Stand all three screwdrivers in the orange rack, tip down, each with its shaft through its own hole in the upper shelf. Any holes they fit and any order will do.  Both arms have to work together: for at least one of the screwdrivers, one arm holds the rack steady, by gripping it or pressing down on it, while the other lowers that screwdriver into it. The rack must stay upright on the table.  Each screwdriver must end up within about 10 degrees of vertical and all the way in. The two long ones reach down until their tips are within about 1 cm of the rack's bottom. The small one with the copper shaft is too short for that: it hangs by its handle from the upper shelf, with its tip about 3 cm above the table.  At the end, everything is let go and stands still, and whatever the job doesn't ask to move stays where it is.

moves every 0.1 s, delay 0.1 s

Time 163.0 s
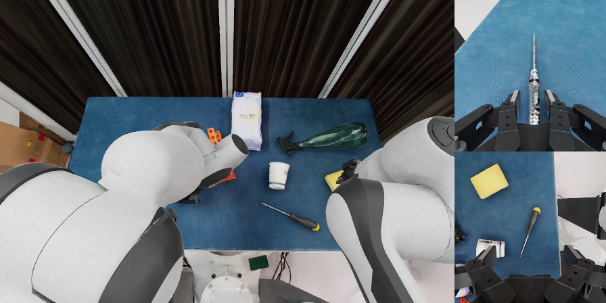C567 R568650282501600497490497401085e558560167 L455715299437573474465504594032e461570256

L497513501e494505510
L498511501
L498510502
L499509501
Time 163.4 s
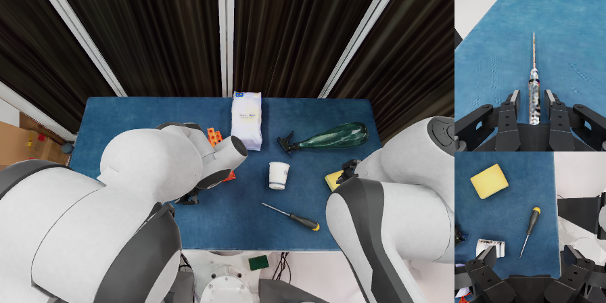C567 R568650282501600497490497401085e558560167 L455716299437573474465503594032e460571257

L499509501
L500508500
L500507500
L500507500
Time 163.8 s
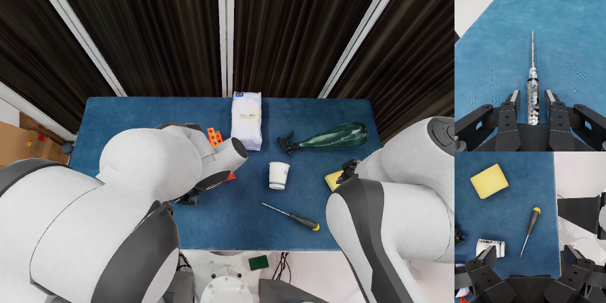C567 R568650282501600497490497401085e558560167 L455717299436573476466501594032e460571258

L499504500
L499502500
L499502500500500499468
L499502500500500499468
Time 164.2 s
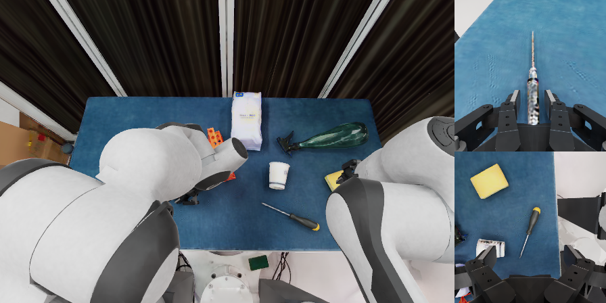C567 R568650282501600497490497401085e558560167 L455717299436573476466501594030e460571258

L500502499500500499472
L500502496499500499481
L500502496499500499485
L500502496499500499485
